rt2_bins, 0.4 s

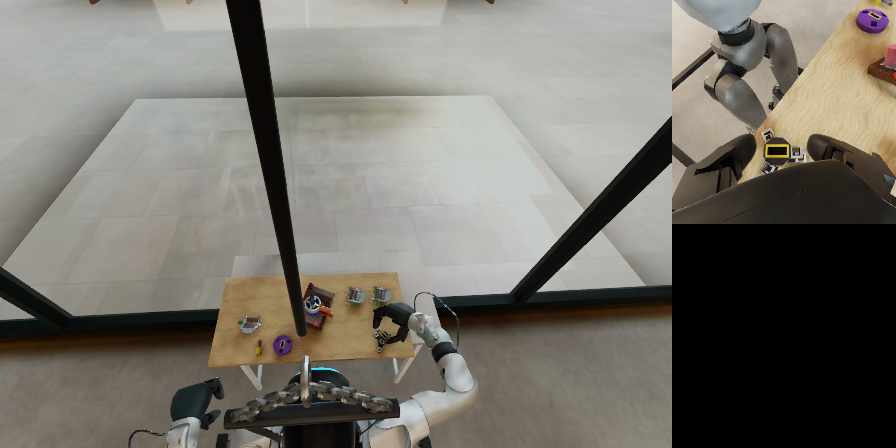R 274 -187 148, -41 60 -69, 83 56 0, 46, tips -28 50 126, -29 104 124, -58 39 54. L 102 264 168, 9 -31 -95, 99 -7 12, 21, tips 13 66 125, 12 90 123, 46 35 50. Camera -75 -17 1056, 66 -4 -75, -5 -100 1

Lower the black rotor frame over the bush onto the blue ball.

0 128 129 119 128 128 128 115 128 128 128 128 128 128 128 128 128 128 128 128 128 128 128 185 128 128 128 128 128 128 128 128 128
